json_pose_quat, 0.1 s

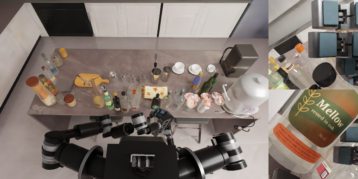R 303 -87 207, 0 97 -26, -100 2 7, 44, tips -110 -42 144, -129 -134 125, -91 -138 130, -57 -143 123. L 314 -76 321, 69 70 -18, 70 -71 -5, 0, tips -116 71 126, -107 108 115, -53 85 95, -32 104 89. Camera -153 16 1364, 55 2 -83, 2 -100 -1
{"right": {"position": [0.303, -0.087, 0.207], "rotation": [0.413, -0.541, 0.581, 0.446], "gripper": 0.044, "thumb": [-0.110, -0.042, 0.144], "index": [-0.129, -0.134, 0.125], "middle": [-0.091, -0.138, 0.130], "ring": [-0.057, -0.143, 0.123]}, "left": {"position": [0.314, -0.076, 0.321], "rotation": [0.261, -0.716, -0.277, -0.585], "gripper": 0.000, "thumb": [-0.116, 0.071, 0.126], "index": [-0.107, 0.108, 0.115], "middle": [-0.053, 0.085, 0.095], "ring": [-0.032, 0.104, 0.089]}}

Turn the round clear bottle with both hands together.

{"right": {"position": [0.304, -0.087, 0.206], "rotation": [0.412, -0.540, 0.582, 0.446], "gripper": 0.041, "thumb": [-0.111, -0.042, 0.144], "index": [-0.129, -0.135, 0.125], "ring": [-0.057, -0.142, 0.122]}, "left": {"position": [0.315, -0.076, 0.321], "gripper": 0.040, "thumb": [-0.114, 0.069, 0.128], "index": [-0.112, 0.115, 0.122], "middle": [-0.073, 0.116, 0.124], "ring": [-0.051, 0.136, 0.118]}}
